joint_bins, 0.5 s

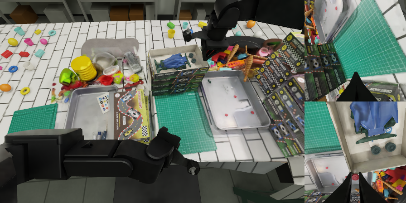R joints -82 32 97 -69 -71 48 68, 620 -179 212, 2 1 -100, 100 -2 2, 12. L joints 28 -24 -88 120 -18 -22 -66, 341 -48 112, 55 -47 -69, -63 31 -71, 0. Torso joints 12. Base. Camera 220 23 580, 49 0 -87, 0 -100 -1

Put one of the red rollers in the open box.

137 107 128 152 145 133 114 13 128 128 128 128 128 128 128 0 128 128 128 128
